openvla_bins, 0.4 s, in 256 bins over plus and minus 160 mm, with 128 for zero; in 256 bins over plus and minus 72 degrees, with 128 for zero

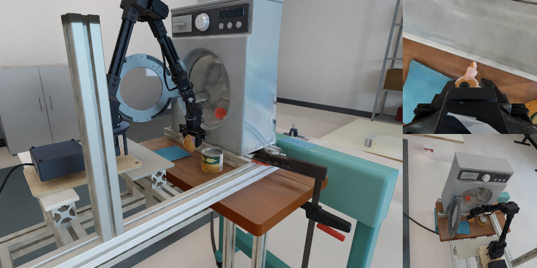R -28 28 850, 5 83 55, 86 24 -45, 28. Camera 344, 0 -95 -32

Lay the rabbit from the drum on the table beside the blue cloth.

128 127 128 128 128 128 1
